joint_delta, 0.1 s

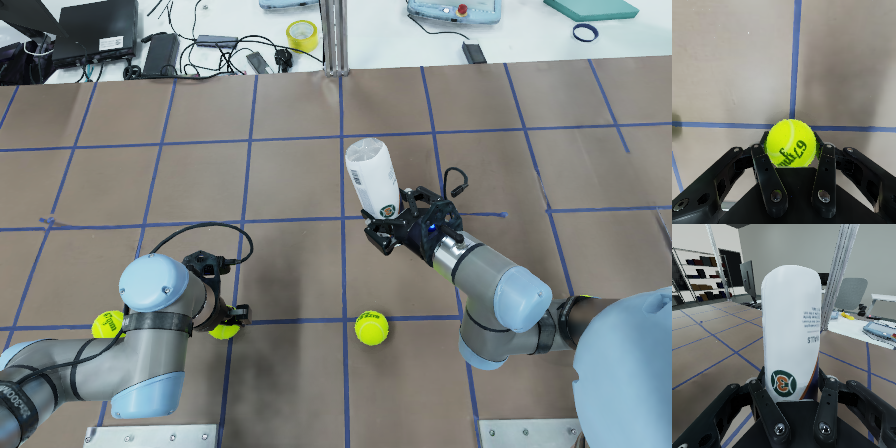R joints 93 -66 142 -229 -60 -17, 500 -76 175, 73 54 -42, 60 -80 4, 73. L joints -90 -86 -147 -36 90 -1, 306 244 34, -1 0 -100, 3 -100 0, 66. Camera 178 -12 791, 41 3 -91, -2 -100 -4

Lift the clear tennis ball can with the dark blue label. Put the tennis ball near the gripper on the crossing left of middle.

R606558471399412592460 L500486495518500500460
